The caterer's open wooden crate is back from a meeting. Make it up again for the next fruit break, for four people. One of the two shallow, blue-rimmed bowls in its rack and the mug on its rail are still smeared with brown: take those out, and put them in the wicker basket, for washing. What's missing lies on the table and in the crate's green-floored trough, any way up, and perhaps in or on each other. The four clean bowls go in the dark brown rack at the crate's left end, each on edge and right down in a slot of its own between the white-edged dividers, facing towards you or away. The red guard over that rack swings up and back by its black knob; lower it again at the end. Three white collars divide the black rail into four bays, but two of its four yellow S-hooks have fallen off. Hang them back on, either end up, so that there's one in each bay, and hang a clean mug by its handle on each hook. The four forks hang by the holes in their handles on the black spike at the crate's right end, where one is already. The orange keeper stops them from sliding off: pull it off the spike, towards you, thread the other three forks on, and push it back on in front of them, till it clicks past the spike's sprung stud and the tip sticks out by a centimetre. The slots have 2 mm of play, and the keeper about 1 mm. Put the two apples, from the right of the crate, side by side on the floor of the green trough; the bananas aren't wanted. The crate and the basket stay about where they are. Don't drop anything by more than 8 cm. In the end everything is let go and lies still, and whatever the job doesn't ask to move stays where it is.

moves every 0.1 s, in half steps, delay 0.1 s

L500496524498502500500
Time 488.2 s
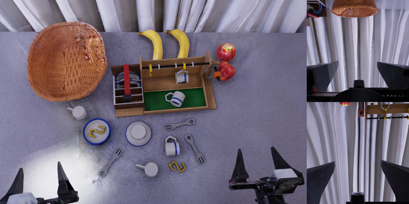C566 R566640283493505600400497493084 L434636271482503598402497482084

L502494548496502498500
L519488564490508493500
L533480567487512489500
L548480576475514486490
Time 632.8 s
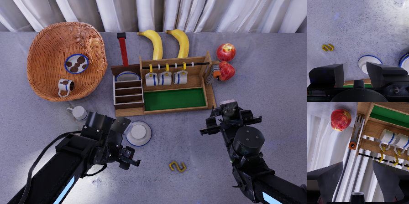C566 R560656317497538593405529485053 L487675282540591510424527559037

R561470430473496480500 L601532486537618493500
R544480445479498486500 L602532484537616491500
R518492469488496493500 L600534482535610487506
R503494488494496498500 L598536481533604486506
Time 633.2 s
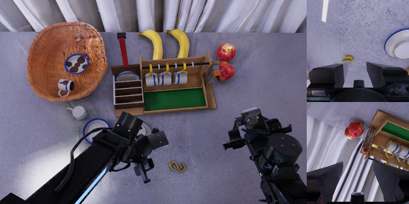C566 R570651307501549587409536481053 L504683280545589499483510598039

R496494500 L578538482521572488500
R496492502 L559538484513544489500
R496490502 L533522488503520492500
R496490502 L519506491498510494500
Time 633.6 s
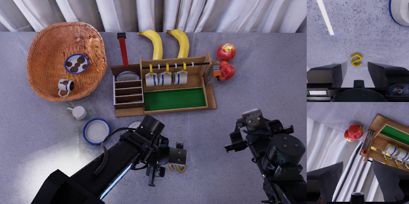C566 R570652307500551586409536479053 L514690278546588493517499598043

R498492502 L511496493496504494500
R498496502 L507498490496502494500
L507500488494502496500
L507500488494502496500
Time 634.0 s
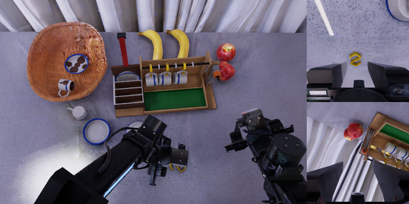C566 R569651307500550586409536479053 L515689279548588493518498598043

L503500488
L503500492
L500502494
hold
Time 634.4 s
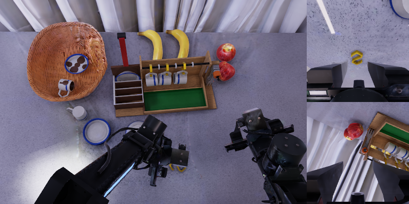C566 R569651307500550587409536479053 L515689278549587491519499598043

hold
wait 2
L508514499
L518530497
L520532498
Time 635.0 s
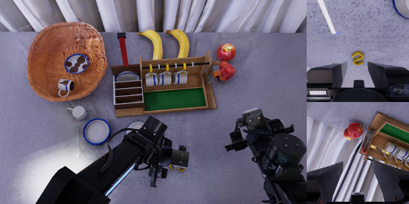C566 R569651307500550587409536479053 L516692277548587490520500598043

L518526503
L516522505
L514522505
L510512507
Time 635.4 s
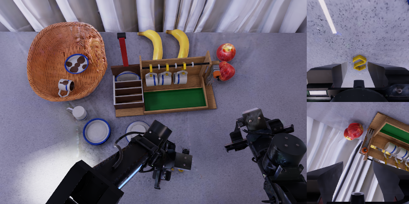C566 R569651307500550587409536479053 L519697276549587489520501598043

L503502510
L501498510
L501498510
L501498510
L501498510
L501498508
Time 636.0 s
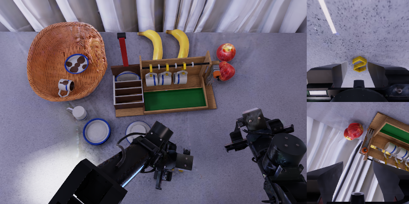C566 R569651307500550587409536479053 L520698276549587490520500598043

L502500504
L500500502
hold
hold
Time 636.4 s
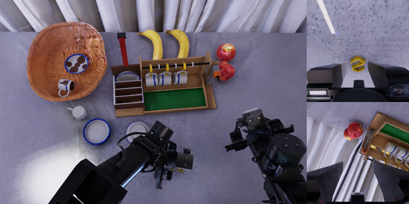C566 R569651307500550587409536479053 L520698277549587491519500598043

L500500500500500500460
L500502500500500500460
L500502500500500500471
L500500500500500500471
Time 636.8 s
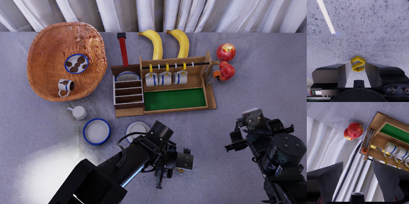C566 R569651307500550587409536479053 L520698277549587491519499598030

L500500500500500500471
hold
L500478500
L498454500
L502430506506506494490
L503420514515512489490
L506436529532526480490
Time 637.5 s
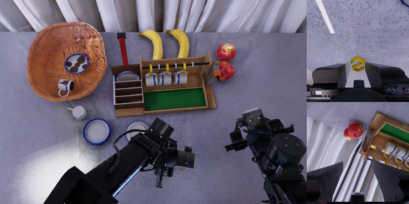C566 R569651307500550587409536479053 L520688278550586494521495598030

L509450541546536473490
L512458555567548469490
L515456563581554466490
L519450568591556469490
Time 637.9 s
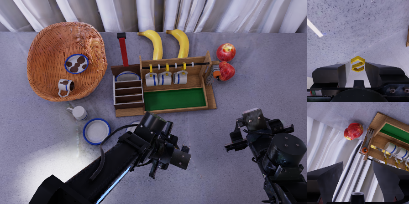C566 R569651307500550587409536479053 L521681288564576509540457581030

L521448570596556473490
L521446568600552478490
L517448567604550482490
R474506504502492500494 L515452563607546488490
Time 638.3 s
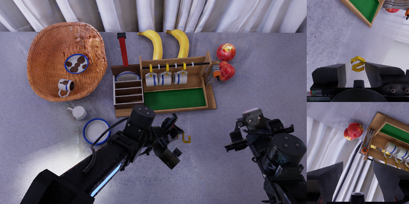C566 R569651307500550587409536479053 L524672303580555525549417526030

R447512510502484500494 L515452565611544492490
R410520517502474500485 L515452563613538497490
R388526522500468498488 L513448565617534497490
R380528527502468498484 L513446563614530499490
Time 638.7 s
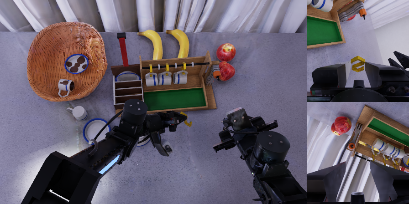C566 R553655310485551585414535464037 L526665316589531534544421457030

R383524533504472498489 L512450559610526502490
R417522538504482498492 L509460543588518503490
R451520540504492500500 L506470531568512503490
R482512527 L505482514538506501490
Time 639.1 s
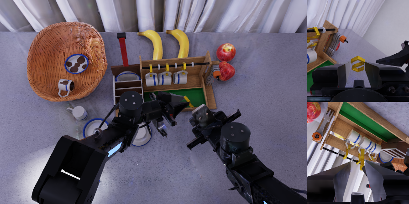C566 R536660316473550582420536452025 L528658325593512534536458417030

R495504512 L502490506518502499490
L502496500506500500490
hold
R504502500
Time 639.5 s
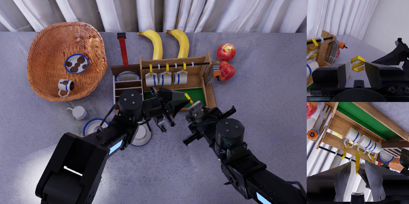C566 R535660318473549583420536452025 L528657326594510534535464414030

R502502500
R502502500
hold
hold
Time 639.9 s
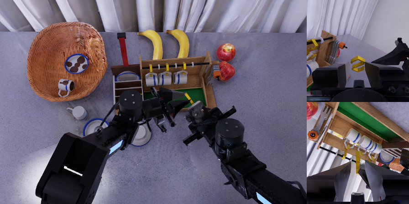C566 R535660318473549583420537453025 L529657326594510534535464414030

hold
R497508514498500500500
R492516529
R492518531496500500500
R494514528
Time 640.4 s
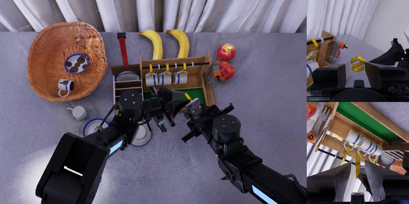C566 R534663322474550582420536452025 L529657326593510534535464414030

R494512522
R492512519
R495506512
R498502506
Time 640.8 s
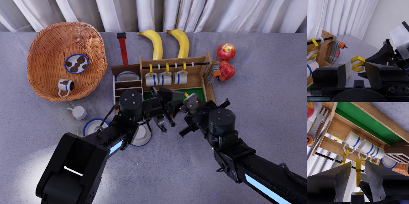C566 R533665325474551582420536453025 L529657326593510534535464414030

R498500502500498500475
R498500500500498500475
R498502500500498500488
R500502500500498500493
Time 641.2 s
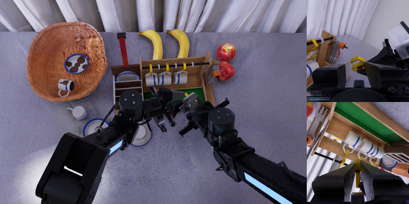C566 R533665325474551582420536452008 L529657326593510534536464414030

R500500500500500500493
R500500500500500500493
hold
L500500500500502500514
L498500500500502500514
L500500500500502500512
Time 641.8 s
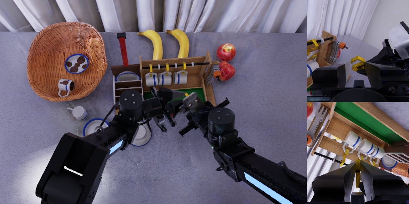C566 R533665326474551582420536452008 L529657326594510534535464413041

hold
hold
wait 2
L477500492
L453498484
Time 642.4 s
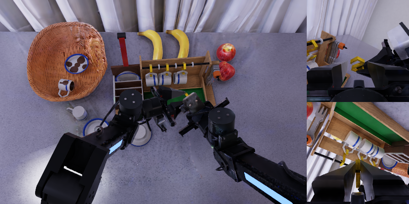C566 R533665326474551582420536452008 L528657326594510534535464414043

R509502517505510510493 L424492474496496498500
R517502533512520521493 L408488467494492498500
R531500561523532538493 L396488464478478494500
R540498577530542550493 L388488463463466491500
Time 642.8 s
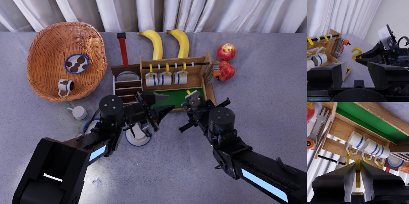C566 R535667331477543587412530462008 L511656320591512539541458419043

R543494588534542557493 L384488465451454484500
R539486593538538559493 L380492467445448482500
R526484580529526544493 L378496467446444478500
R513488563518514527493 L378496467446442476500
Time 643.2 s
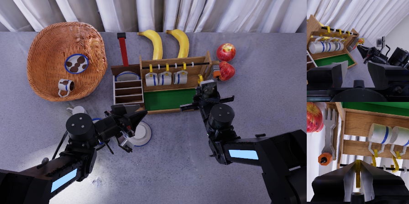C566 R543668347489520597401504488008 L488653313577519561556434451043

R503492534509506513493 L378498465448440472500
R501500512502502506493 L376498464450438470500
L377500462452436466500
L377500460455434464500
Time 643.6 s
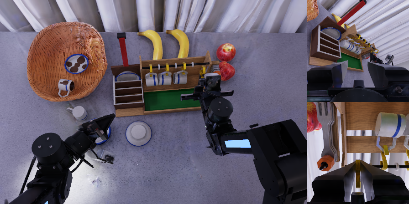C566 R543667352490516598400499490008 L464651307552528580554416495043

L377504458459432463500
L377504458461430461500
L383504459467430461500
L389504459471432462500
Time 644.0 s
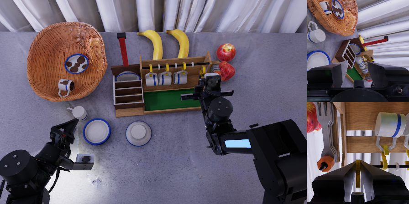C566 R543667352490516598400499490008 L440649300521539590528410532043

L412506465478446468500
L436504473484458475500
L469498488493478485500
L488498497497490492500
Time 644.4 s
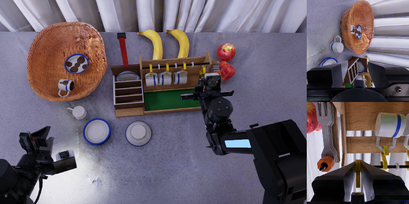C566 R543667352490516598400499490008 L427650294503547588504412547043

hold
L498496500
L500494500
L500494500
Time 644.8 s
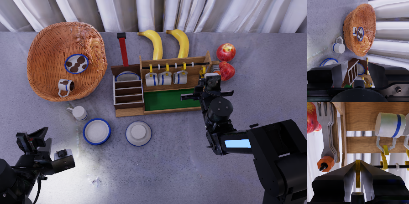C566 R543667352490516598400499490008 L427651294502548588502412548043

L500496502
hold
hold
hold
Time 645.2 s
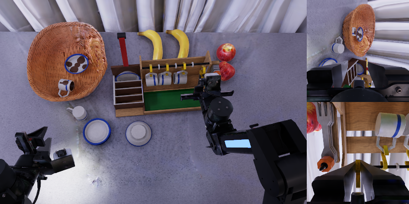C566 R543667352490516598400499490008 L427650294502547588501412547043

hold
R499502514
R498502528
R498508530
R498514526
R498518522
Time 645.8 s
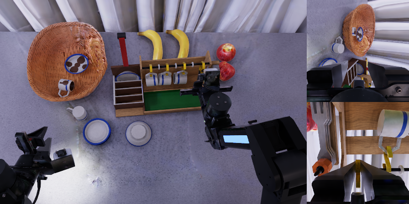C566 R543667357491516598400499491008 L427650294502547588501412547043

R499518518
R499520512
R497520508
R498512504
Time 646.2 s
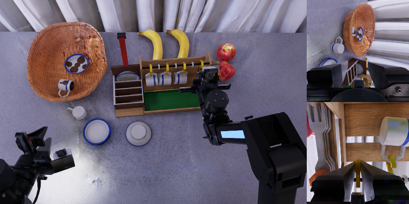C566 R543671360491517598400499492008 L427650294502547588501412547043

hold
hold
hold
hold
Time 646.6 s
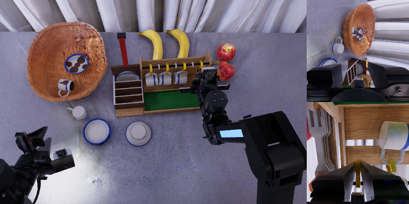C566 R543672360491517598400499491008 L427650294502547588501412547043

hold
R498500500500500500514 L504510506495492486500
R498500498500500500514 L507518515488482469500
R500500498500500500511 L508532525480464446500
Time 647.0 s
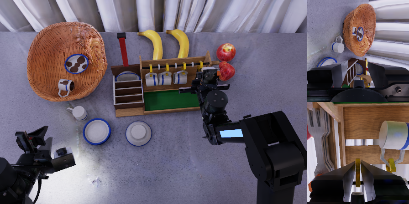C566 R542671360491516598400499491019 L428652296502550587493413550043

L510542531473452432500
R502500478 L512552533470442425507
R503496458 L514554533470434425507
R509484436498500502500 L514554533471428428507
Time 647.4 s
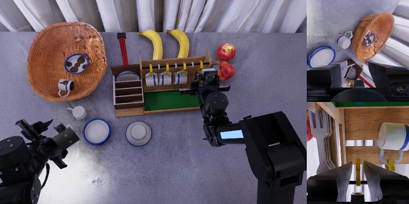C566 R543672356490518598400499491020 L431659303499564577443436552049

R514474427500498504500 L512554533471424432500
R530464420491498515500 L512554533475422438500
R542460417482498523500 L512554531476420444500
R555456412476502530500 L512552531480416450505
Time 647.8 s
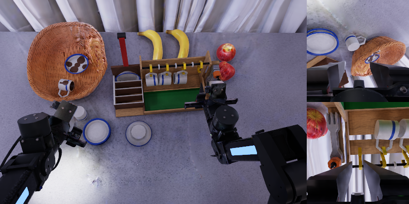C566 R548665341488522597401491490020 L434669310493577564407472523052

R555464404469502534500 L510552531481412454505
R556466398467504538500 L510554531485414463506
R556468396465508539500 L506556531488418469500
R552472398465512539500 L498554526492440479500
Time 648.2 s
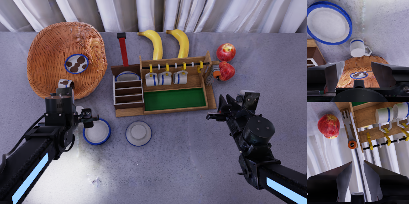C566 R559656323486534593405469497020 L437678319483585550403496474059

R550476402465514539500 L490552521495462488500
R538486421471512532500 L489534509496482496500
R527494438478510524500 L492516501498492500500
R511502465487506515500 L492502499
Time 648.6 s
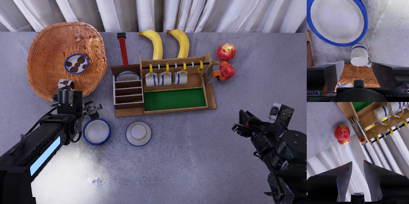C566 R567651309485545588414451511020 L437684321481587546409502459060

R503502484493502508500 L492504499
R498502496 L492504497
L492504497
L496504498
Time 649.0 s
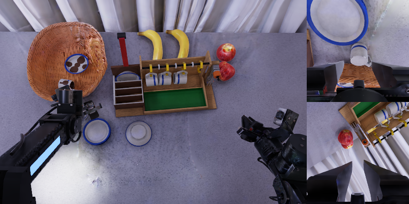C566 R568651307485548587415448513020 L437684321480587546409501458060

L498504498
hold
hold
hold
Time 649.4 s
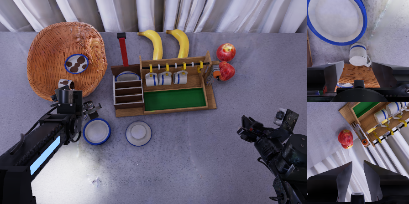C566 R568651307485547587415448513020 L436684321480587545409501458060

hold
L495516508
L493530515
L491532517
L493522517
L495516518
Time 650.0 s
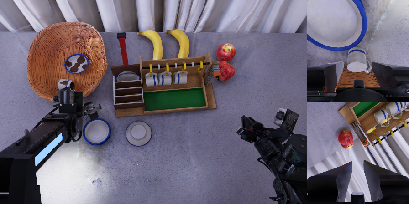C566 R568651307485547587415448513020 L435690323479587544410500457060

L497516518
L499510512
L502504506
L504498504500502500460
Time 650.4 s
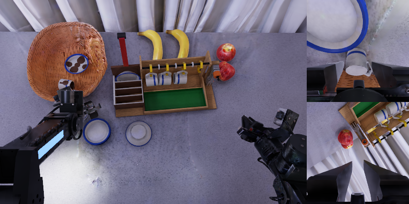C566 R568651307485547587415448513020 L434692325479587545410500457060

L504498504500502500460
L502500502500500500460
L502500502500500500460
L502500502500500500460
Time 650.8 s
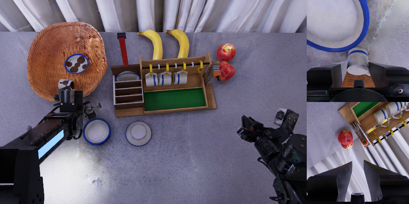C566 R568651307485547587415448513020 L434692325479587545409500458044

L502500500500500500460
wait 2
R473512508502488502505 L500476500
R447524516502478504505 L500452500
R408538529506460506513 L508426497502508500490
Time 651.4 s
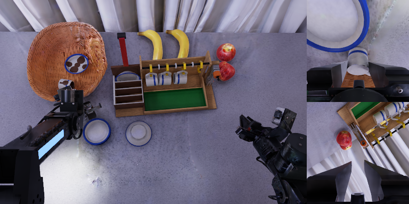C566 R563653308479547585416447508025 L434690324479588543409499458044

R383546537507450509510 L514414495504514502490
R366550542509444511515 L533426484504530504490
R364544544511444511511 L546440475506542506490
R368542544511448511515 L570450473512558507490
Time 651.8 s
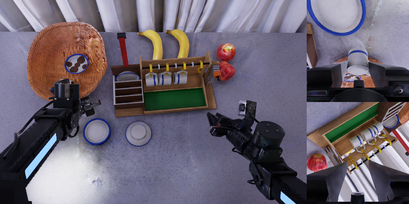C566 R540664316449544574422441480044 L439676322484586549404498472044

R372544542511450509510 L586450477517570507490
R401536537508466507507 L601454490526578502490
R427528533506480504500 L606462500532578496490
R464514519504492502500 L610476508537576491490
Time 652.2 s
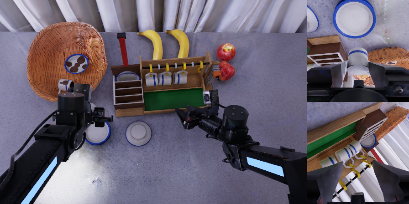C566 R520671323431538561432439461055 L456669318508579561401498516044

R486508505 L611482515541574489490
R498504498 L611486523545572485490
R498504498 L612494525547572484490
R498506496 L610500526547570484490
